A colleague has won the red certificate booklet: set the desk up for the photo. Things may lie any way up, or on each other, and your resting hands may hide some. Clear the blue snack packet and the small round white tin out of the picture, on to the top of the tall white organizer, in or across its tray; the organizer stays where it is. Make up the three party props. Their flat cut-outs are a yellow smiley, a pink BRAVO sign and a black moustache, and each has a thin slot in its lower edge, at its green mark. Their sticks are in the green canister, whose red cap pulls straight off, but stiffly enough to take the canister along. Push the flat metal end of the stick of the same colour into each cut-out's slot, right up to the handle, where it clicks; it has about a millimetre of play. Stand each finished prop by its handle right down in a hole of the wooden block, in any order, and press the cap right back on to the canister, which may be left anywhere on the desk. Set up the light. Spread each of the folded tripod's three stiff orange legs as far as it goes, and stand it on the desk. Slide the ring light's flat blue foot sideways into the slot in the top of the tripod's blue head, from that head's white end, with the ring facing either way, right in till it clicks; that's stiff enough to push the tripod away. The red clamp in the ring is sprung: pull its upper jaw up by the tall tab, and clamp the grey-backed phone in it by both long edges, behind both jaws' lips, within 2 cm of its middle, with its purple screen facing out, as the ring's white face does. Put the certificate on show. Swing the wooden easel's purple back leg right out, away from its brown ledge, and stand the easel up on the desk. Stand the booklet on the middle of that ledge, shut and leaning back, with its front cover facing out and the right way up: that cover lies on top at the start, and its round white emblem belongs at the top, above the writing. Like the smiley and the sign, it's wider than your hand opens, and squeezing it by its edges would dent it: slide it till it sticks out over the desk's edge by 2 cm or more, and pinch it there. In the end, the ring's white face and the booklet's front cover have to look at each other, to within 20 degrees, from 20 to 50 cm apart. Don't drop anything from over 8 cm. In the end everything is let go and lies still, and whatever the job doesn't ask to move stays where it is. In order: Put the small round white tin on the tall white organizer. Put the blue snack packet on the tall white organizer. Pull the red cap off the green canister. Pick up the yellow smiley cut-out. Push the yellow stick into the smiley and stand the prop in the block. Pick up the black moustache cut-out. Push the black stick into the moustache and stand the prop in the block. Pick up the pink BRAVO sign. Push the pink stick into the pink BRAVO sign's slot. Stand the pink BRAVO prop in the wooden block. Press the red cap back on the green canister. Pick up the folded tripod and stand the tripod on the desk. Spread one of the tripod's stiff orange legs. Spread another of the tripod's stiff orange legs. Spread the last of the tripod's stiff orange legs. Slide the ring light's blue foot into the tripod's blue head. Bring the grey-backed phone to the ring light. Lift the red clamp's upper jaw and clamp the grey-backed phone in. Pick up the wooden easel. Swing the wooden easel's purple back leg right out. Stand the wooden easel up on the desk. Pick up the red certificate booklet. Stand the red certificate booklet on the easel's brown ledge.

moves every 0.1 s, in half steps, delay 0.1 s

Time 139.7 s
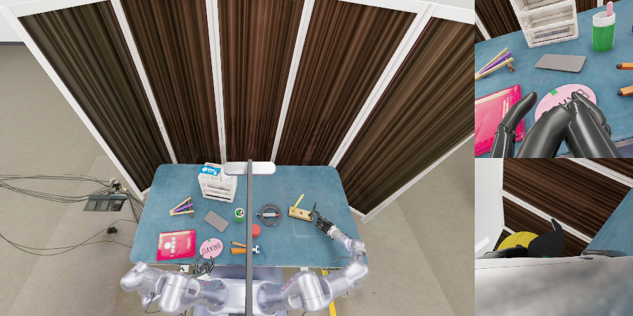C552 R623797372458469585525586544061e615729279 L458791311505532595597522487039e400732282

R505502491 L502524555471482490506
L502524555471482490508
L499522555473482492506
L496522555473482492507
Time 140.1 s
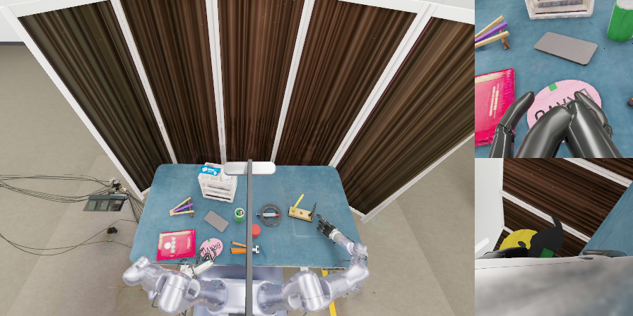C552 R624798370458469585525587544061e615729277 L458797322497552585599512496045e401731287

L496524555472482489506
L496524555474482490508
L499524555473482492507
L500512533484490497500
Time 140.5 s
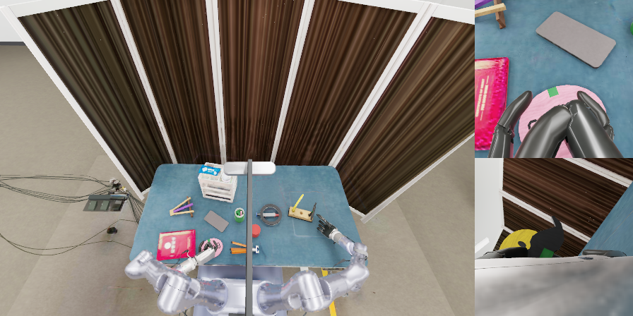C552 R624798370458469585525587544061e615729277 L457802333491570571600505508051e402729292

L499508528487492496506
L499516531481488494506
L498512538484488494500
L500506521491494498500
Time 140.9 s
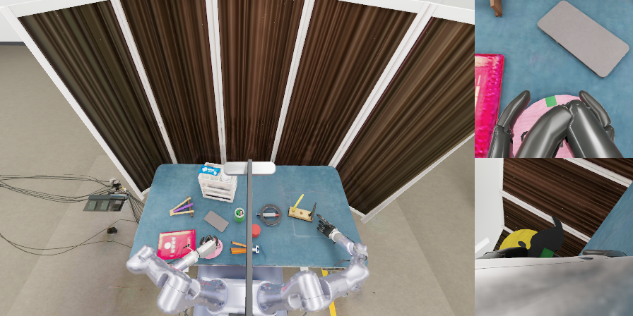C552 R624798370458469585525587544061e615729277 L457805339489579561599502516055e403727296

L498506517494496497506
L501508517490494496506
L498506520493494499500
L499504516494496497500
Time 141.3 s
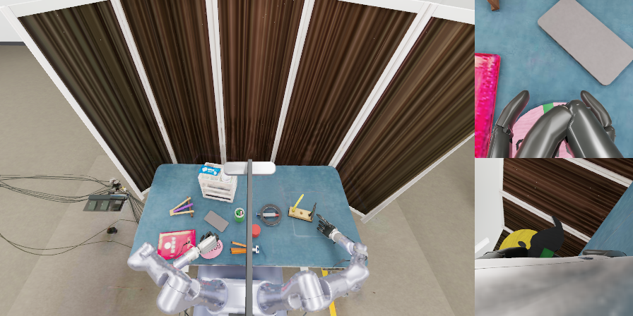C552 R624798370458469585525587544061e615729277 L457807343488583555598501520058e404725298

L498506514494496497500
L499506516494496497500
L499504516494494497500
L498502514496496499500
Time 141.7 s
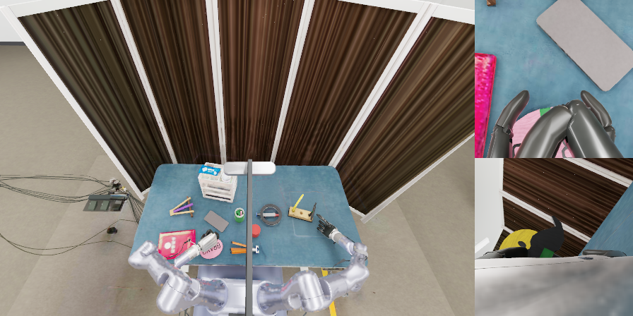C552 R624798370458469585525587544061e615729277 L457808345488586550597500523058e404725300

L499502507
hold
hold
hold
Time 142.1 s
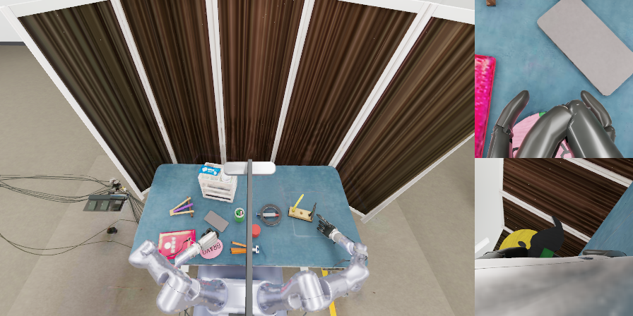C552 R624798370458469585525587544061e615729277 L457809346488586549597500524058e405725300

hold
L501514501
L501528501
L503530497
L504516496
L504514496
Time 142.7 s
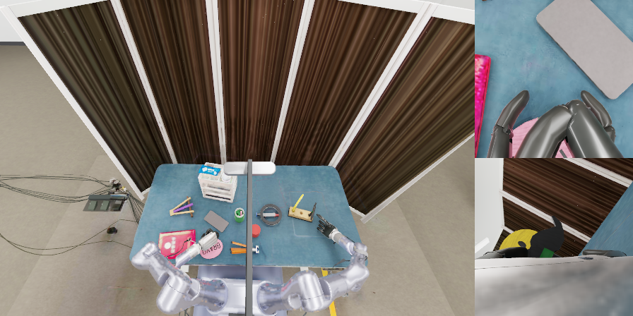C552 R624798370458469585525587544061e615729277 L456813347488586549597500524058e406728299

L501516496
L501516496
L503514497
L503512497
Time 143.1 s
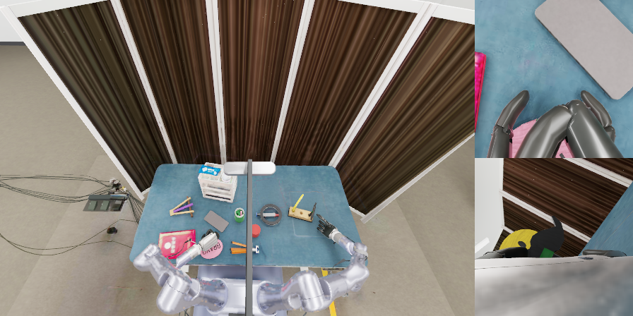C552 R624798370458469585525587544061e615729277 L456816347488586549597500524058e407731299

L501512496
L501514496
L501510496
L504504496
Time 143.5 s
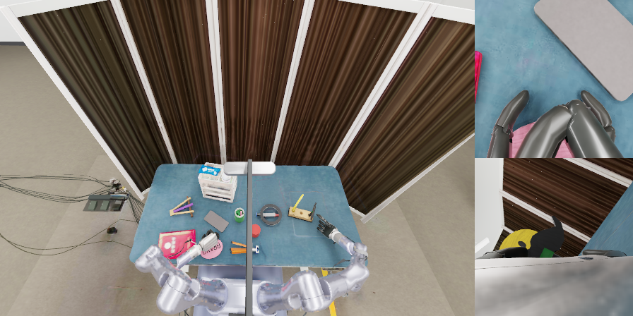C552 R624798370458469585525587544061e615729277 L456818347488586549597500524058e408733298

L501500496
hold
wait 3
L501502499
L501504499
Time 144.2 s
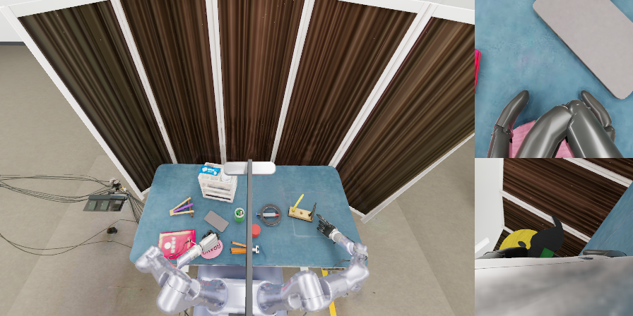C552 R624798370458469585525587544061e615729277 L457818347488586549597500524058e409733297

L501504499
hold
hold
hold
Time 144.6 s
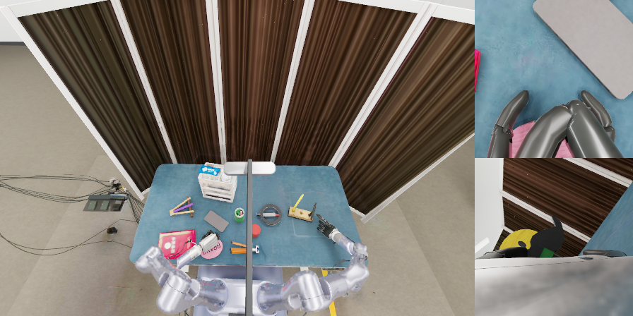C552 R624798370458469585525587544061e615729277 L457818347488586549597500524058e409733297

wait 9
L502502489
L505500480
L504500471
L504500469
L504500469
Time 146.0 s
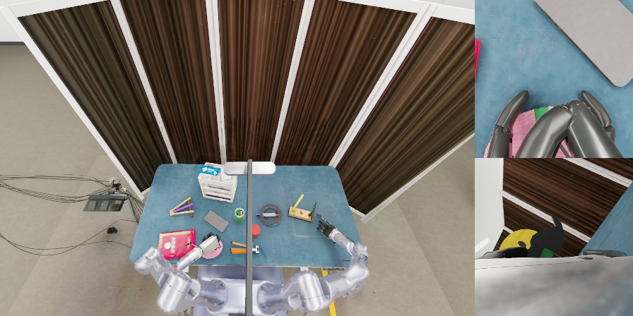C552 R624798370458469585525587544061e615729277 L458818343488586549597500524058e408734296

L504500469
L504502463
L506502457
L509504454
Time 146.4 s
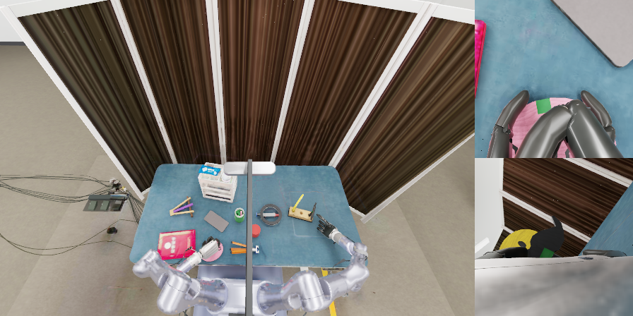C552 R624798370458469585525587544061e615729277 L458818336488586550597500524058e407734293

L510504453
L508504456
L506506460
L505506467
